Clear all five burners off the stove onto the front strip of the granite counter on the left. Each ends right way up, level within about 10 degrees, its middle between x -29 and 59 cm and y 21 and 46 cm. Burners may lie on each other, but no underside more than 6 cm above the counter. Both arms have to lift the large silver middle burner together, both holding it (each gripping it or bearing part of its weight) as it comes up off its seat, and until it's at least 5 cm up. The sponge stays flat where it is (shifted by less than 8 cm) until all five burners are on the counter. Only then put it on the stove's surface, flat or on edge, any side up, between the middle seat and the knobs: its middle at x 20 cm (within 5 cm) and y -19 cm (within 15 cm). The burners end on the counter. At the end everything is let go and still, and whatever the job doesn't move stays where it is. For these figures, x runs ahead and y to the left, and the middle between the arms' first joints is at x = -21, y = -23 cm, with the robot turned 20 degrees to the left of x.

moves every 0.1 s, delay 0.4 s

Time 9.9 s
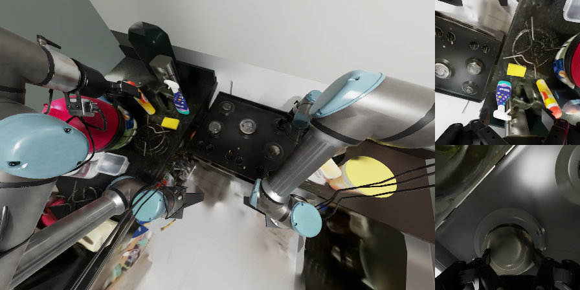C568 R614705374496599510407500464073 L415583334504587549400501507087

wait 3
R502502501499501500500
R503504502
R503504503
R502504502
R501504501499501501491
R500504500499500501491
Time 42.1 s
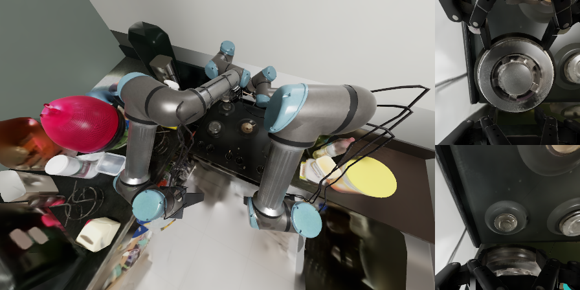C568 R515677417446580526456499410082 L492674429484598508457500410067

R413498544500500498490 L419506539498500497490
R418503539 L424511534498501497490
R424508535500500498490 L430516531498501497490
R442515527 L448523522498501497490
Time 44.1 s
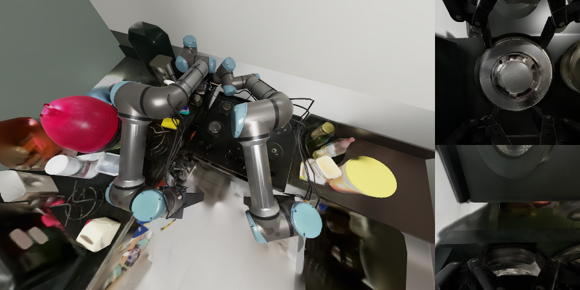C568 R469684443449582525456500410079 L445681456487599507457501410057

R501492495 L498499502
R500492496 L498499502
R500493498 L497499502
R500494498 L497499502
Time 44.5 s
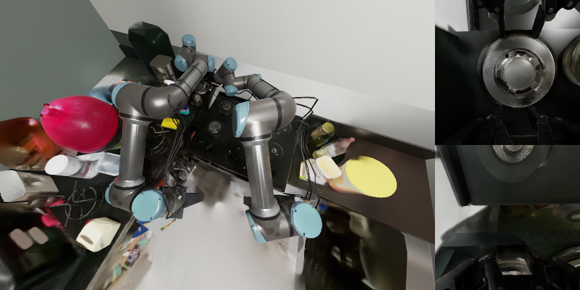C568 R471684441449583525456500410048 L443681457487599507457501410048

R500496499 L497500501
R500497499 L498500501
hold
hold
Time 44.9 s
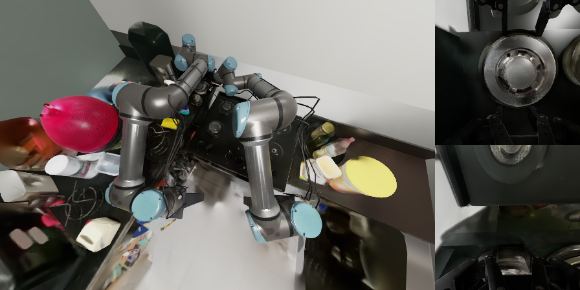C568 R471682440450583525456500410048 L443681457487599507457501410048

hold
hold
hold
R506499498500500500507 L500491500500500500507
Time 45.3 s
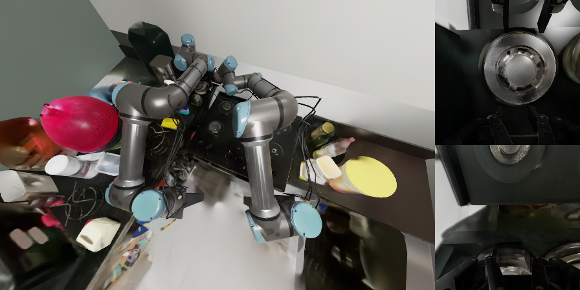C568 R471681440449583525456500410048 L443681458487599507457501410048

R512497495500500500507 L499483500500500500507
R528492486500500500513 L510470495500500500512
R543488479500500500513 L520458490501500500512
R560484465500499499514 L545462478501500500511
R574482453499499498513 L566470468501500500509
R581482439499499496512 L581482456500500500509
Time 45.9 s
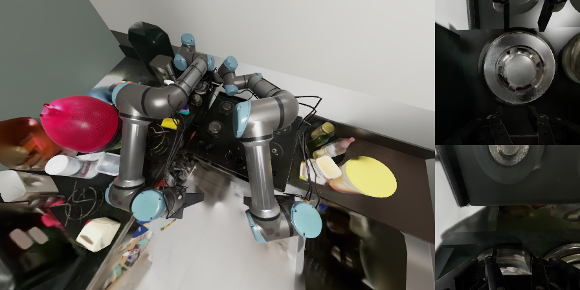C568 R472681439449583524456499410051 L443680458487599507457501410050

R583482429498499495511 L589489448500501499508
R581485420497499493507 L588496438500502499508
R579487413496498491507 L584500429499504498507
R576489409496498490505 L571507417498506497506
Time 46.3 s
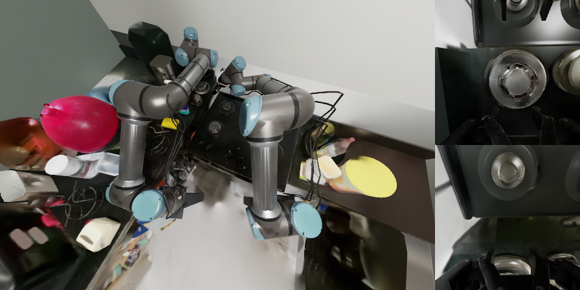C568 R485678432450583524456499410064 L451672454487599507457501410061

R574491406495498490505 L560511408498508497505
R573491405495498490505 L542517401497510496500
R573492404495498490500 L527521396497511495500
R572492404495498490505 L513525393496513495500
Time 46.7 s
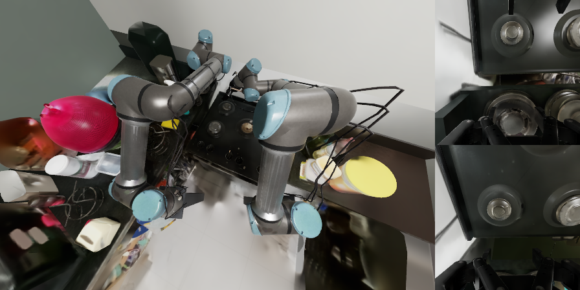C568 R505674414454586522457500410073 L472670440488599507455501411068

R572492404495498489500 L504528392496514494500
R572492404495498489505 L498532395496514494500
R572492404495498489505 L495535399496513494500
R572492404495498490500 L494542411496511495500
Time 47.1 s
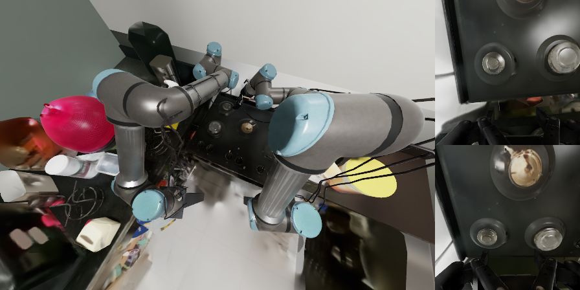C568 R525671389462591517459500409078 L485675414492600505448500415072

R571492404495498490500 L494547422497510496500
R566493411495498490500 L496546443498507497500
R562494417495498491500 L497542461499505498500
R550495432496498493500 L498530477499503499500
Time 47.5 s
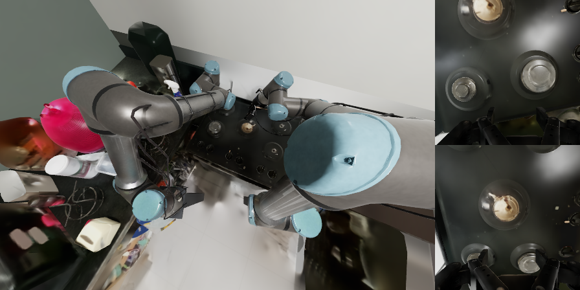C568 R541669369469594513460500408082 L485682392497600502439500420072

R540497446497499494500 L499520487
R526498464498499496500 L500512493
R516499478 L500506496
R509500488 L501503498
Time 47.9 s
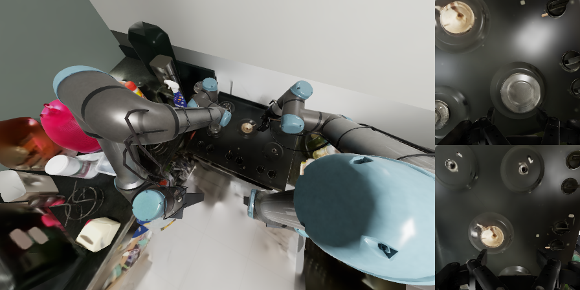C568 R557667348477597509462500408083 L484693377500600500434500425072

R505500494
R503500497
hold
hold
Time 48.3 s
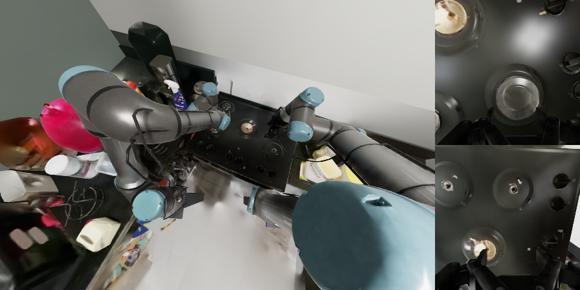C568 R564666338480598507463500407083 L484697375500600500434500425072

hold
hold
hold
L499505497
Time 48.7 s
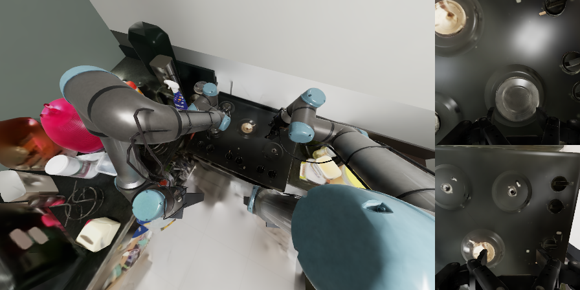C568 R566666337481598507463499407083 L484697375500600500433500425072

L499511493
L499518491
L499524490
L499525492
L499524495
L499518497
L500513498
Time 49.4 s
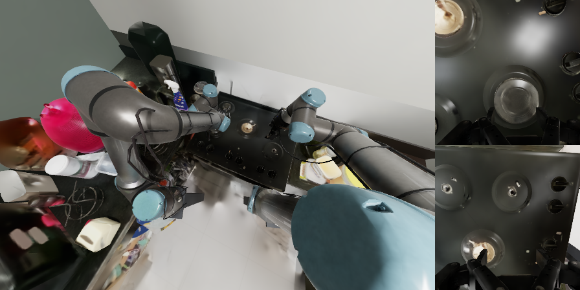C568 R566666337481598507463499407083 L484699374500600500433500425072

L500508499
L500504499
L500503499
hold
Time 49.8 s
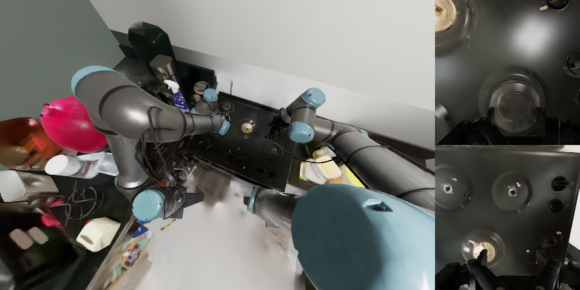C568 R566666337481598507463499407083 L484704372500600500433500425072

hold
hold
L500502499
L500502499
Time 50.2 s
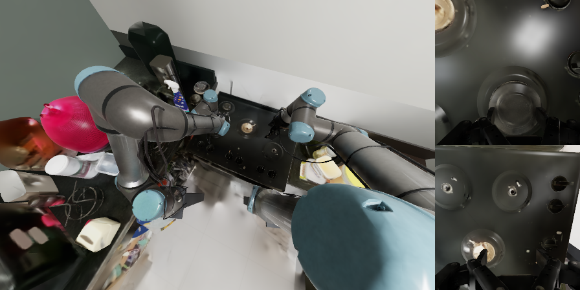C568 R566666337481598507463499407083 L484705372500600500433500425072

L500502499
L500502500
L500502500
L500503500
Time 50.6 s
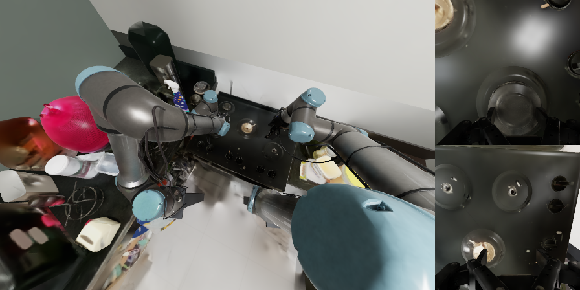C568 R566666337481598507463499407083 L484706372500600500434500425072

L500503500
L500503500
L500503500
L500503500
